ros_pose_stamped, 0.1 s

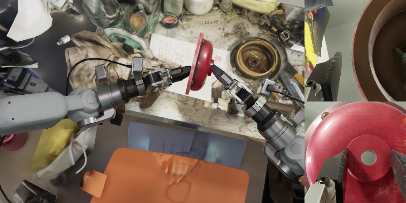R 525 -73 265, 50 85 18, 37 -2 -93, 40. L 536 -16 201, 47 -88 9, -18 1 98, 45. Camera 118 -8 1098, 33 7 -94, 22 -98 0
right_pose: {position: {x: 0.5255, y: -0.0733, z: 0.2648}, orientation: {x: -0.639, y: 0.062, z: -0.322, w: 0.695}}
right_gripper: {position: 0.0397}
left_pose: {position: {x: 0.5360, y: -0.0161, z: 0.2011}, orientation: {x: 0.665, y: 0.112, z: 0.232, w: 0.701}}
left_gripper: {position: 0.0445}

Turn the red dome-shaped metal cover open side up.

right_pose: {position: {x: 0.5255, y: -0.0734, z: 0.2646}, orientation: {x: -0.639, y: 0.062, z: -0.322, w: 0.696}}
right_gripper: {position: 0.0000}
left_pose: {position: {x: 0.5399, y: -0.0226, z: 0.2012}, orientation: {x: 0.667, y: 0.112, z: 0.231, w: 0.700}}
left_gripper: {position: 0.0441}
